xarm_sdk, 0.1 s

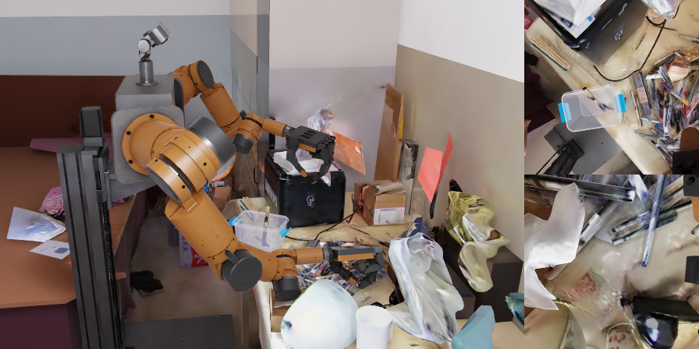R 576 -237 43, 11 -15 -98, -85 49 -18, 6, tips -99 -82 140, -87 -100 139, -50 -97 130, -37 -90 43, -19 -109 34. L 474 93 306, -16 -14 -98, 99 1 -17, 35, tips -98 78 145, -94 113 150, -69 129 147, -37 90 42, -18 109 36. Camera 32 -1706 984, 13 93 -34, 99 -14 0
right.set_servo_cartesian([576.2, -237.1, 43.2, -169.9, -4.2, -120.7])
right.set_gripper_position(36)
right.move_thumb(-99.2, -82.4, 140.0)
right.move_index(-87.3, -100.2, 138.6)
right.move_middle(-50.0, -97.0, 130.2)
right.move_ring(-37.1, -90.1, 42.9)
right.move_little(-19.0, -108.9, 34.2)
left.set_servo_cartesian([473.7, 93.3, 306.4, -170.3, 8.1, 92.1])
left.set_gripper_position(199)
left.move_thumb(-97.8, 77.8, 145.5)
left.move_index(-94.3, 113.5, 149.7)
left.move_middle(-68.9, 128.6, 146.9)
left.move_ring(-36.9, 90.4, 42.4)
left.move_little(-17.9, 108.9, 35.9)

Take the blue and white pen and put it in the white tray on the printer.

right.set_servo_cartesian([550.3, -227.2, 58.9, -169.1, -3.7, -119.8])
right.set_gripper_position(34)
right.move_thumb(-99.1, -82.1, 140.4)
right.move_index(-87.4, -100.4, 138.7)
right.move_middle(-49.7, -96.4, 129.8)
right.move_ring(-37.2, -90.3, 43.0)
right.move_little(-19.2, -109.2, 33.8)
left.set_servo_cartesian([475.1, 94.5, 306.6, -170.8, 7.6, 92.0])
left.set_gripper_position(194)
left.move_thumb(-98.1, 78.6, 144.6)
left.move_middle(-69.3, 129.2, 147.1)
left.move_ring(-37.2, 90.7, 42.3)
left.move_little(-18.2, 109.2, 35.6)
